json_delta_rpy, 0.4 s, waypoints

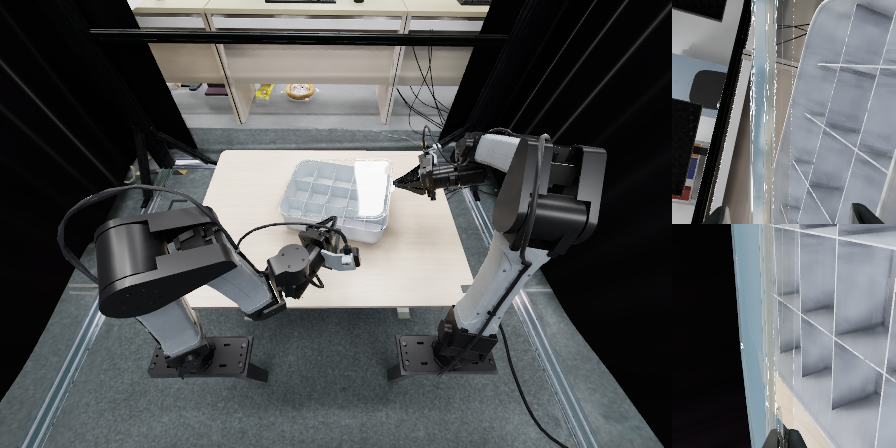R 386 -192 160, 19 90 -39, -12 -38 -92, 2. L 266 -23 131, 86 -50 -8, -22 -22 -95, 39. Camera -83 -15 647, 57 -2 -82, -1 -100 1

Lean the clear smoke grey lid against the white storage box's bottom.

{"right": {"position": {"x": 5.9, "y": 0.3, "z": 14.1}, "rotation": {"roll": 0.4, "pitch": -1.3, "yaw": -0.1}, "grip": 0.00}, "left": {"position": {"x": -0.1, "y": 0.9, "z": -0.3}, "rotation": {"roll": -0.1, "pitch": 0.0, "yaw": 0.0}, "grip": 0.39}}
